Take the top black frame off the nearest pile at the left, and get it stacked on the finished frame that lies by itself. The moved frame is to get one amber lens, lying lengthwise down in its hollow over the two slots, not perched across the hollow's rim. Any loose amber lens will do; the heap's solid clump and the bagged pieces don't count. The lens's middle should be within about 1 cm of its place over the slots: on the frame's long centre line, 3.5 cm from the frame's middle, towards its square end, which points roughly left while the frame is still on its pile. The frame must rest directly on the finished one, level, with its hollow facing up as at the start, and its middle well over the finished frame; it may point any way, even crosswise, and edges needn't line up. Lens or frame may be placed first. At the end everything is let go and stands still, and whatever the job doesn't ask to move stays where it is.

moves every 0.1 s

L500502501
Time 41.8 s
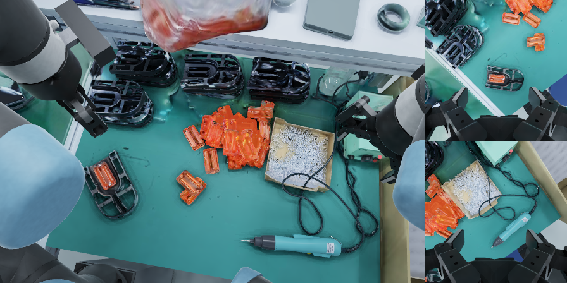C570 R560624285500600498565498424085 L447621304500600502563502423085

L500506505500503500500
L500513511500506499500
L500521517499510499500
L499529521499513498500
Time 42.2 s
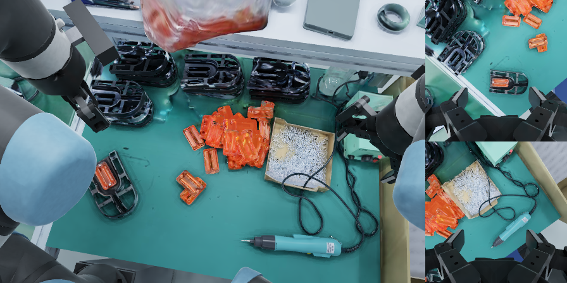C570 R560624285500600498565498424085 L447626309502600503557501418085

L496535525499515498500
L493541526499517497500
L490545527499518497500
L487548526500520497500
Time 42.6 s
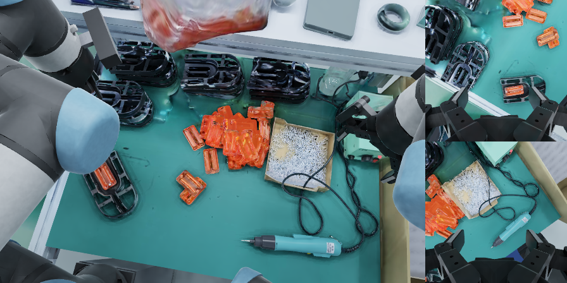C570 R560624285500600498565498424085 L445639319506600502538500407085

L484550525501520497500
L481551522501521497500
L479551518501520497500
L477549514502520497500
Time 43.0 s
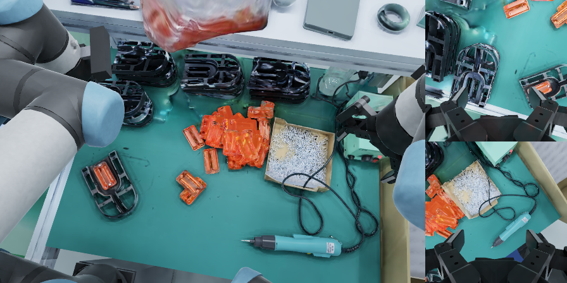C570 R560624285500600498565498424085 L438656328510599503513501401085

L477547510502518498500
L478543507502517498500
L480537504502514498500
L482531502502512498500
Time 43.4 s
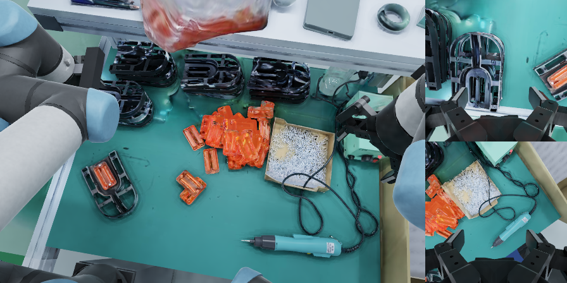C570 R560624285500600498565498424085 L431670331514599504492505400085

L486524499501509499500
L491516498500506499500
L496508497
L499504497
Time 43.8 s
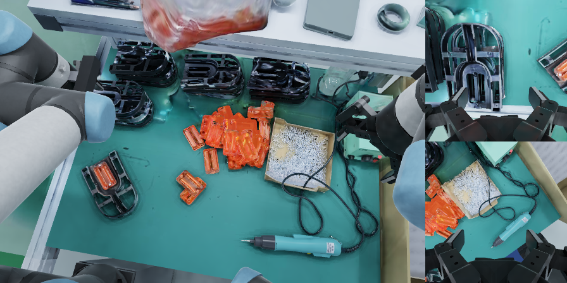C570 R560624285500600498565498424085 L428674332515599505486507401085

L500503496
L500503496
L500502498
hold
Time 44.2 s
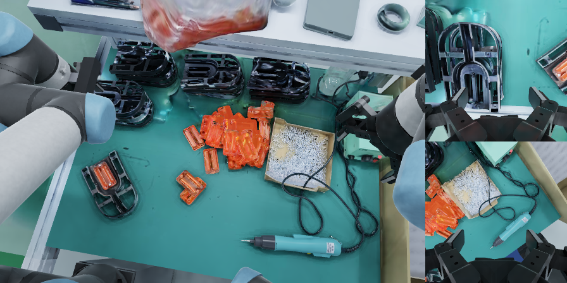C570 R560624285500600498565498424085 L428675331515599504486506401085

hold
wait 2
L500506503497500501460
L501510505495499502460
L501513508493499502460
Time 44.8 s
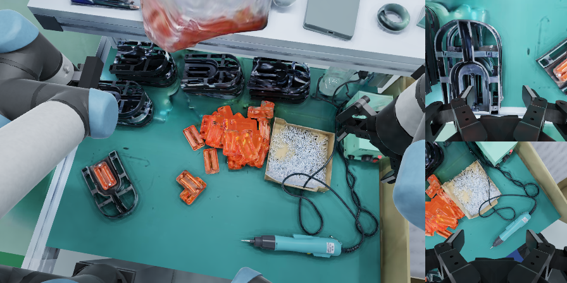C570 R560624285500600498565498424085 L428678332514599500486502401059

L501507506496499501473
L500507504498500500488
L500508502
L500509501
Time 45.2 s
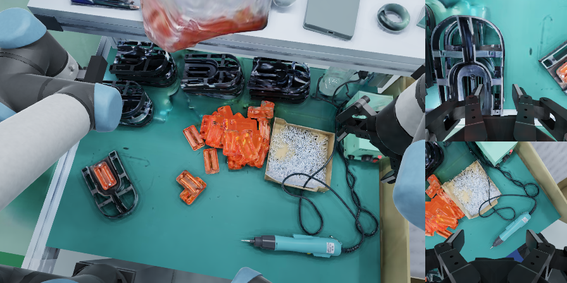C570 R560624285500600498565498424085 L428681333514599497486499401040

L500508501
L500506500
L500504501500500500460
L499501500500500500460
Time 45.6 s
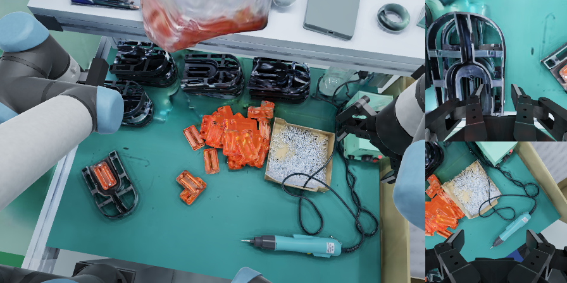C570 R560624285500600498565498424085 L428683333514599497486499401030

L500499501500500500463
L500497501500500500478
L500493501500500500482
L500489501501500500482
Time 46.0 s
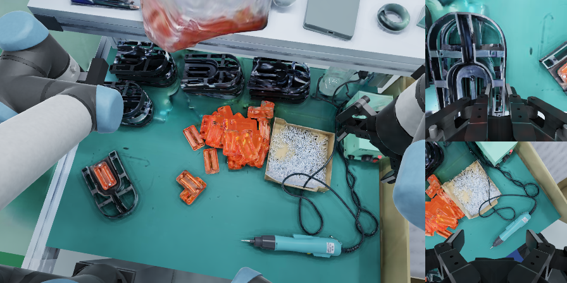C570 R560624285500600498565498424085 L428682333514599496486498401018

L500487501501503500482
L500488499501506500490
L499488496501510500490
L499488494501512500490
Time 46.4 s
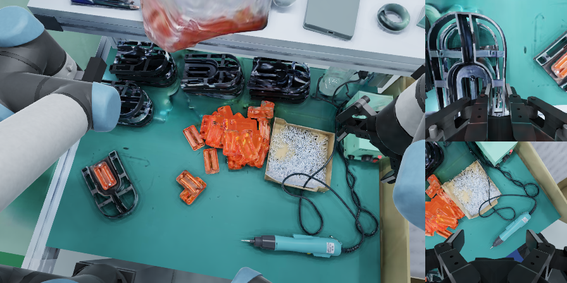C570 R560624285500600498565498424085 L428678331513599496478499402018

L500491497501509500490
L500495499500504500490
L500497502
L500497502
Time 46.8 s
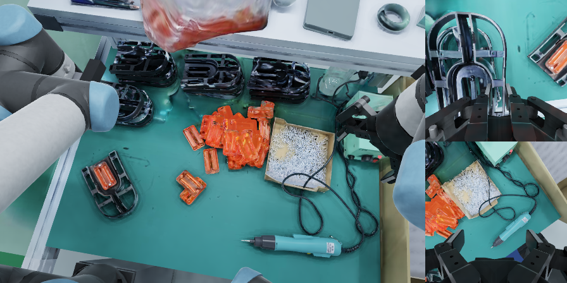C570 R560624285500600498565498424085 L428677330513599494473498404018

L500498503
L500498503
L500498502
hold
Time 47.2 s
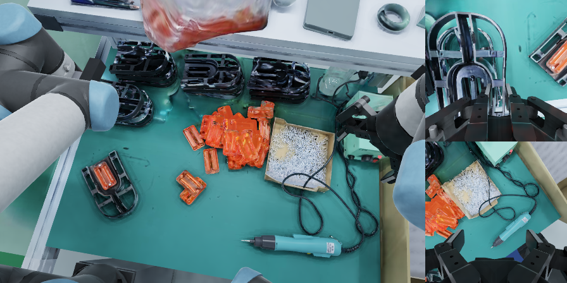C570 R560624285500600498565498424085 L428677330513599495473499404018

hold
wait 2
L500499494501502500490
L501497476501508501490
L501496451502516502490
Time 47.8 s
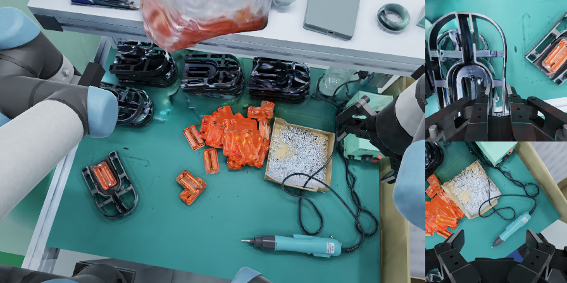C570 R560624285500600498565498424085 L428676326512599495467500406018

L500498429502523503490
L496505418502526503490
L492512417502527503490
L489519424501526503490
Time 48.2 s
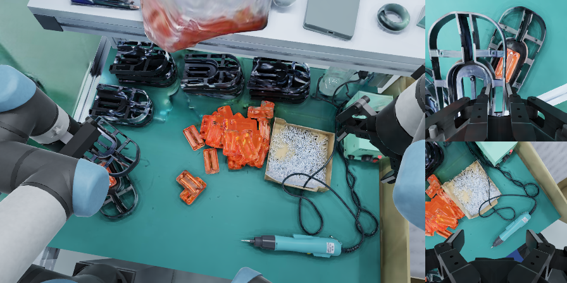C570 R560624285500600498565498424085 L427677298507600495439500420018

L489520439501522503490
L492516460500515502490
L496509481500507501490
L499504493
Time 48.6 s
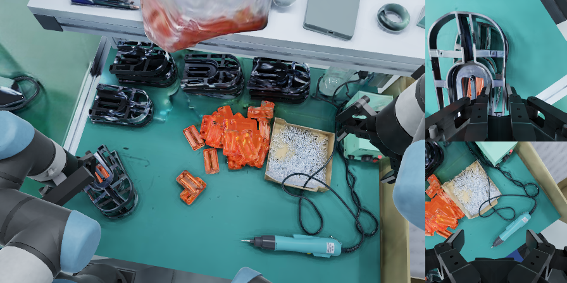C570 R560624285500600498565498424085 L425682285504600495427500432018

L499502497
L499502498
L499502498
L500502498
L500501498
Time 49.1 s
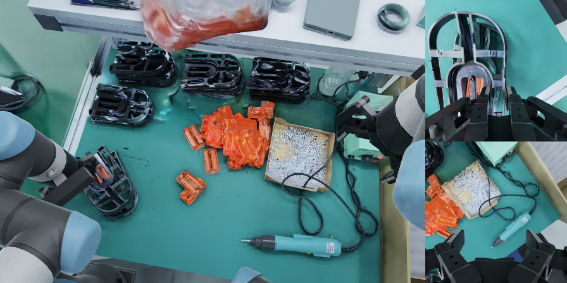C570 R560624285500600498565498424085 L425682285504600495427500432018

hold
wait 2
L500507500
L500512499499500501490
L500512499
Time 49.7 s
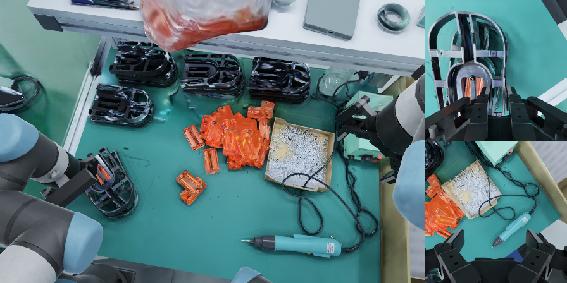C570 R560624285500600498565498424085 L425684285503600494427499432018

L500509499
L500509500
L500509500
L500506500
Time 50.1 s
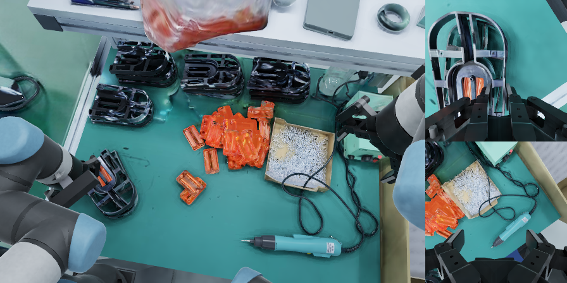C570 R560624285500600498565498424085 L424687285503600494427498432018

L500503500
hold
L500500500500499500535
L500499500500499500535
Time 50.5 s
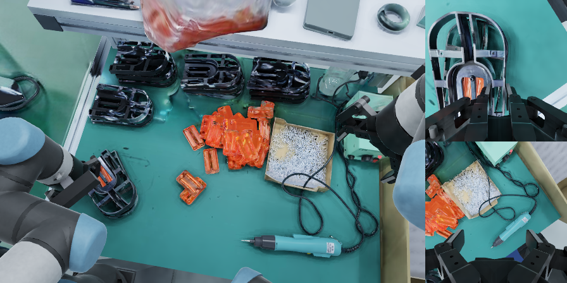C570 R560624285500600498565498424085 L424688284503600494427498432023

L500498500500500500535
L500496501500500500525
L500490501500500500512
L500486502
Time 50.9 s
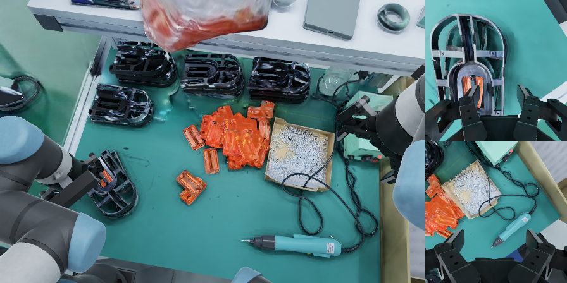C570 R560624285500600498565498424085 L424686284503600493427498432053

L503483502501505499500
L505484503501509499500
L509485503501513499500
L510486503500514500500
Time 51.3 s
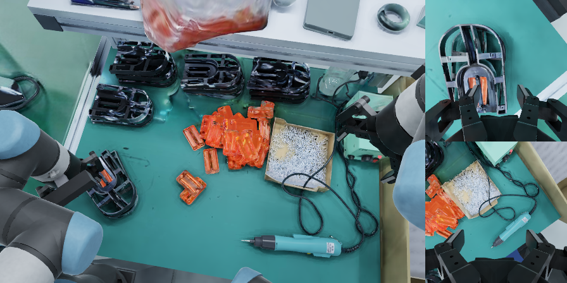C570 R560624285500600498565498424085 L426681284503600493420498440053

L509489503500512500500
L505493503500507500500
L502497502
L501498502
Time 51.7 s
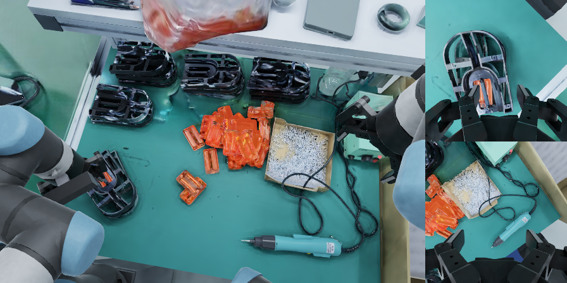C570 R560624285500600498565498424085 L428680285502600493415498447053

L501498502
L501498501
L501498501
L501498501
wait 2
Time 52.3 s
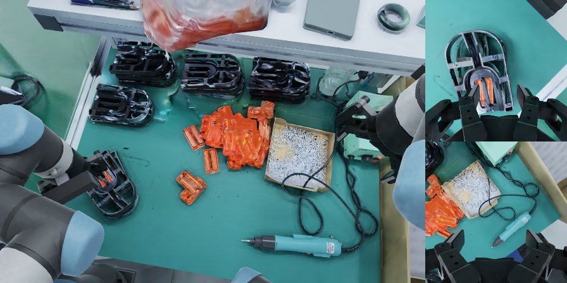C570 R560624285500600498565498424085 L428679285502600493415498447053

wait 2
L504500503501501501500
L513502510502503502500
L527503520504506504500
L543505528505509505500
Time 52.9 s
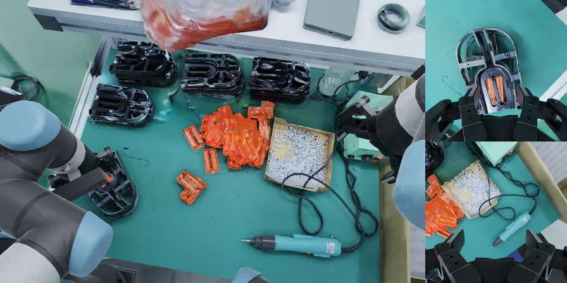C570 R560624285500600498565498424085 L434680290499600496413497451053

L560507532507512506500
L575509530509513506500
L586510524511514505500
L593511514512514504500
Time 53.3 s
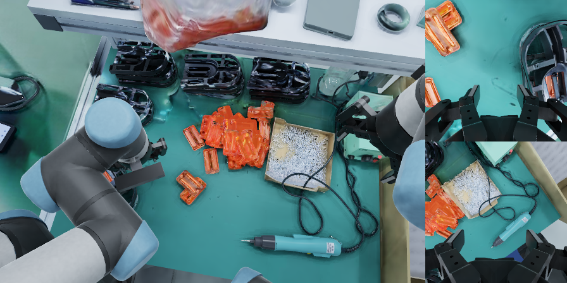C570 R560624285500600498565498424085 L461683300492599508406496466053

L594512504512514502500
L590512494511513500500
L578510488509511499500
L561508486507509499500
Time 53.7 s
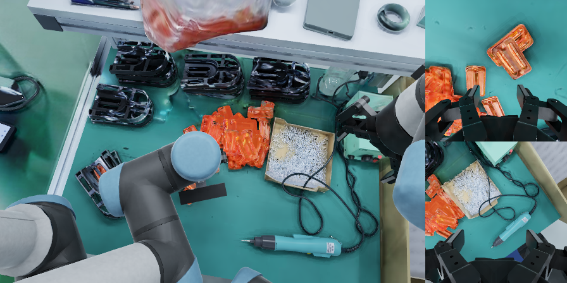C570 R560624285500600498565498424085 L492687298494597522402499481053

L538505489505506499500
L517503495503503499500
L504501499
hold
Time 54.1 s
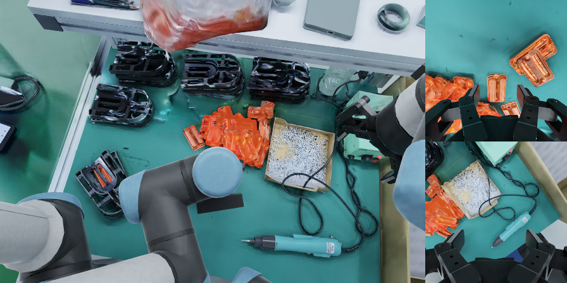C570 R560624285500600498565498424085 L499688296496596526401500485053

hold
hold
L499506502499501501493
L500511504499502501493
L501516506499503501494
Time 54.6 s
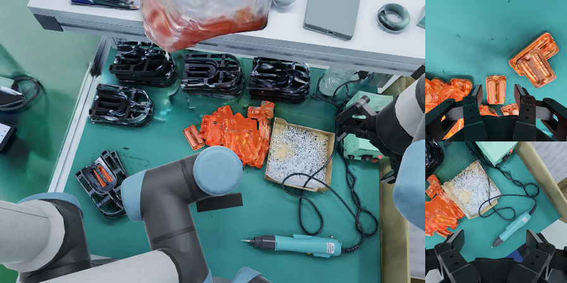C570 R560624285500600498565498424085 L499690297496597525401499486046

L501514506500503500500
L500514507
L498514507
L498511506
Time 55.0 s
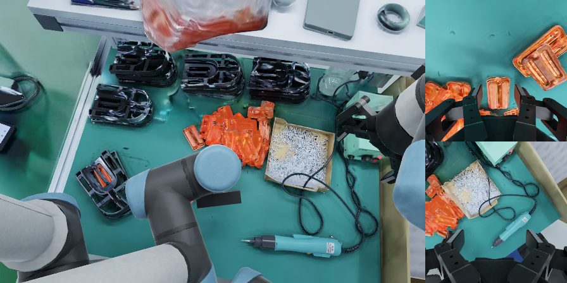C570 R560624285500600498565498424085 L499695299496597526401499488046

L498509504
L499507503
L499505502
hold
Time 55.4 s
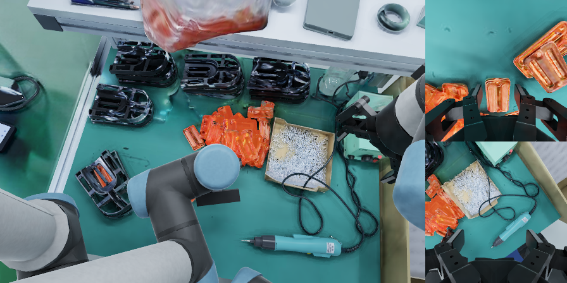C570 R560624285500600498565498424085 L499697300496597526401499488046

L499498500500500500460
L500497500500500500460
L500496500500500500460
L500497500500500500468
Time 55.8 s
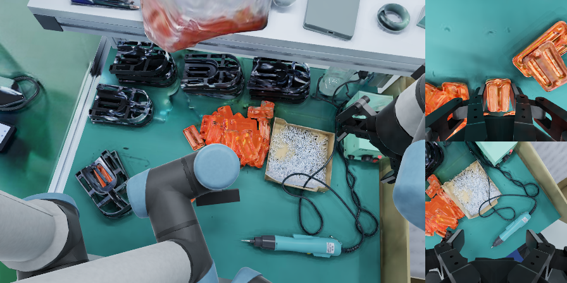C570 R560624285500600498565498424085 L499696300496597526401499488032

L501497497500500500467
L501498493500500500467
L502498491
L501498490
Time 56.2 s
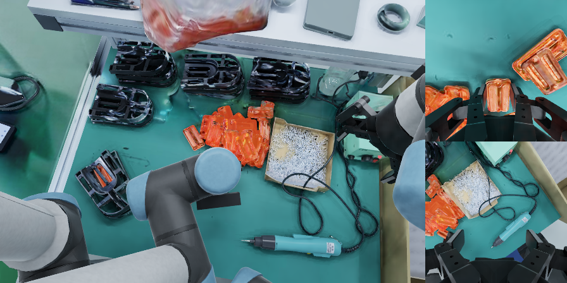C570 R560624285500600498565498424085 L499696298496597526401499488032

L501495494
L500491497
L498487500500497500490
L497484500500494499490
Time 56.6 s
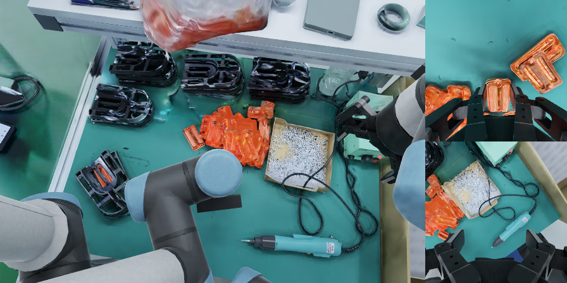C570 R560624285500600498565498424085 L499693297495597525401499487032

L496483500500492499490
L497487501500494499490
L496487500500493500490
L494487500500492500490
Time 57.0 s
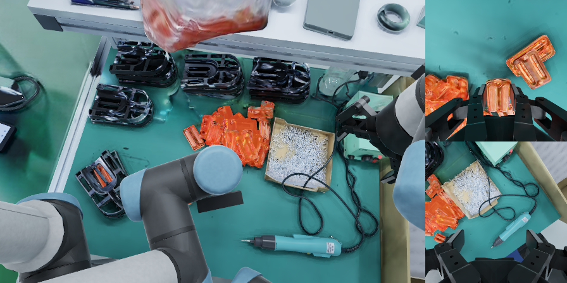C570 R560624285500600498565498424085 L497688296493597525402499478032

L492484500500489500490
L493486501500490499490
L496490501500494499490
L499495501
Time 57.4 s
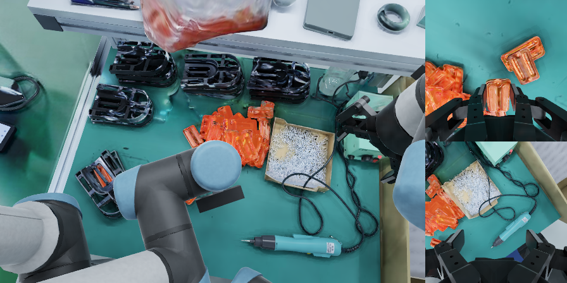C570 R560624285500600498565498424085 L494685296491597524405499468032

L501498500
L501498500
L501498500
hold
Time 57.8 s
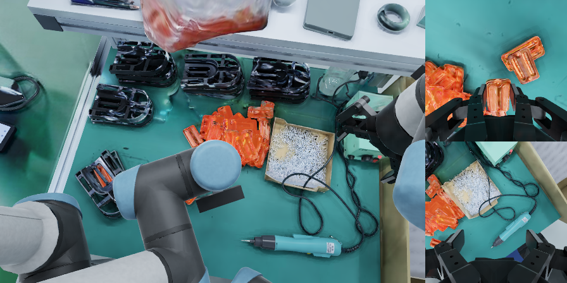C570 R560624285500600498565498424085 L495684296491597524405499468032

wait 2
L491498503500498500490
L466492508500494500490
L432486512499488499490
L402483509498483499490
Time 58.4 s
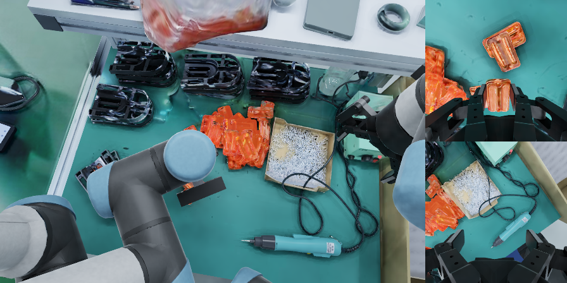C570 R560624285500600498565498424085 L480681299490597522409500459032

L387486499497480498490
L385491486497480498490
L397497476498481498490
L419502473498484499490
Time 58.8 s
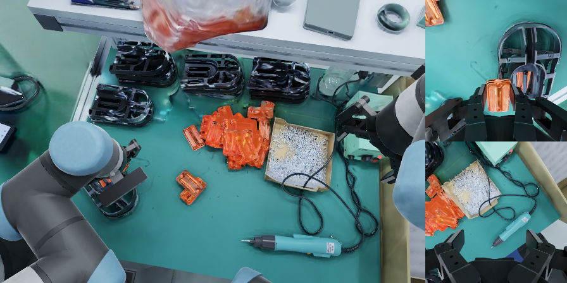C570 R560624285500600498565498424085 L441677295488598517421501438032

L449504479499490499490
L477504489499496500490
L493503496
L499503498
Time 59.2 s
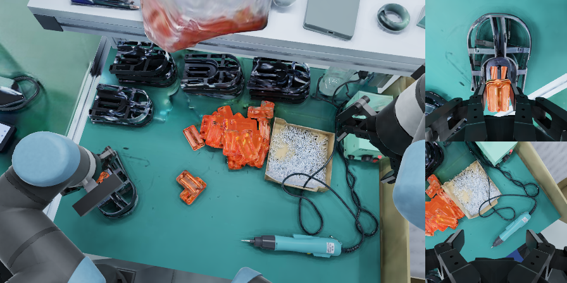C570 R560624285500600498565498424085 L432678291487598515425501434032

L499502499
L499502499
L498502499
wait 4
L501506498
L501512497
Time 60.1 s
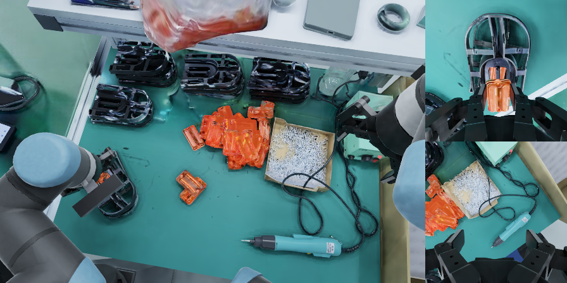C570 R560624285500600498565498424085 L432679290487598515425500434032

L501512497
L501511499
L501511500
L500510500
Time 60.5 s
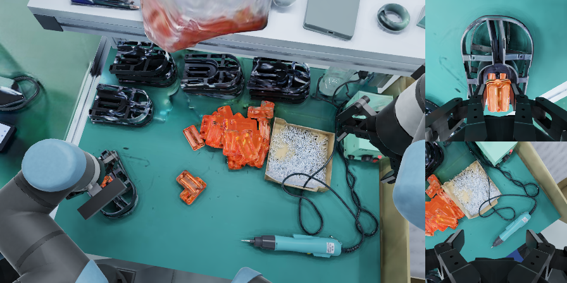C570 R560624285500600498565498424085 L432683290487598515425500434032

L500508500
L500506500
L500506500
L500503500
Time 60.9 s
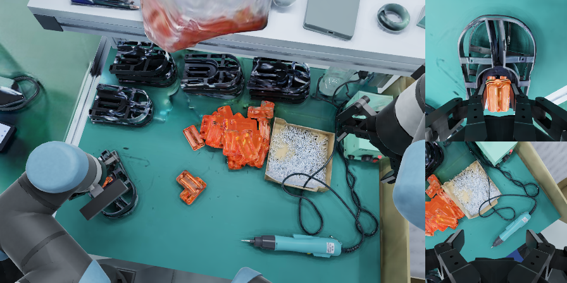C570 R560624285500600498565498424085 L432685290487598515425500434032

L500501500500500500514
L500500500500500500506
L500497500500500500506
L500495500
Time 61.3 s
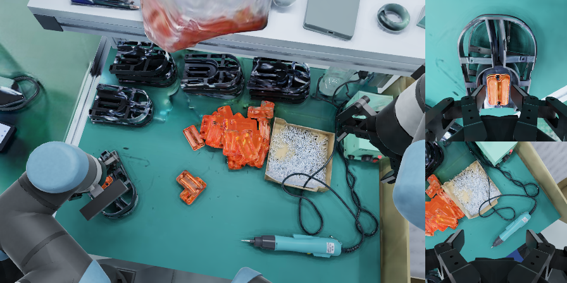C570 R560624285500600498565498424085 L432685290487598515425500434039

L501489500
L501486501
L501482501500500500540
L501482502500500500540
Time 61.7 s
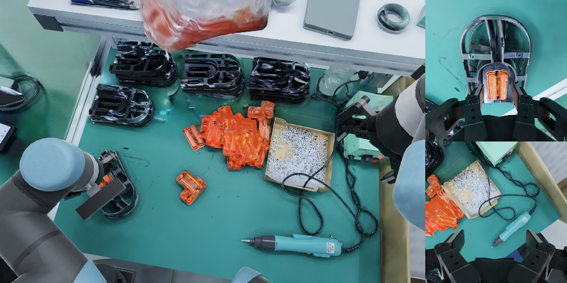C570 R560624285500600498565498424085 L432681289486598514425499434047

L502487502500500500540
L502487502501500499532
L501486501501500499520
L501487501501500499507
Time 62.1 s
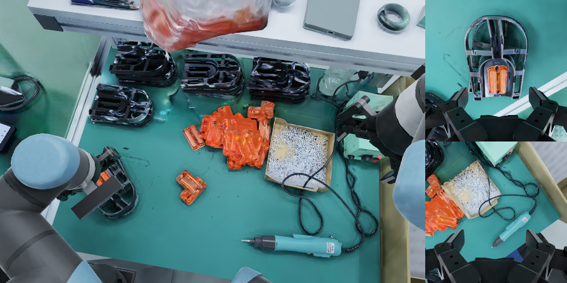C570 R560624285500600498565498424085 L432677289487598515425500434085

L502493501
L502497501
L502497502
L501497502
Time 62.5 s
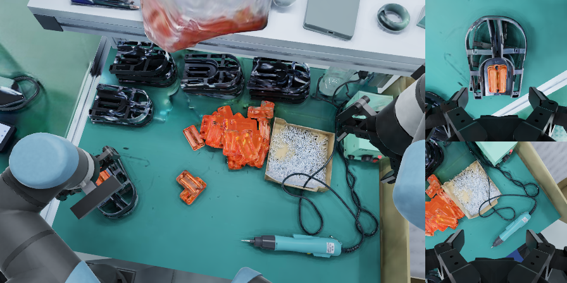C570 R560624285500600498565498424085 L432676289487598515425500434084

L501498502
hold
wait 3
L497483506
L489453517
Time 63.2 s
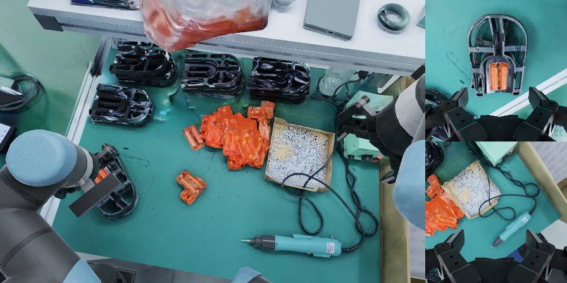C570 R560624285500600498565498424085 L431672291487598515425500434084

L484439521
L488460514
L495488504
hold
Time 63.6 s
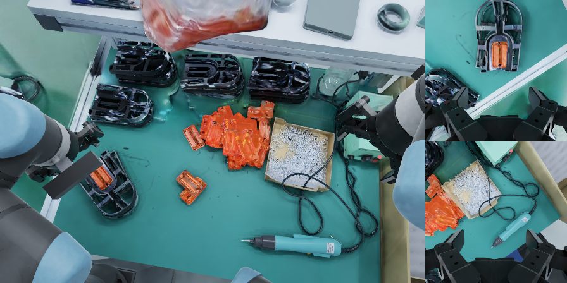C570 R560624285500600498565498424085 L428659296487598515425501434084

hold
hold
hold
hold
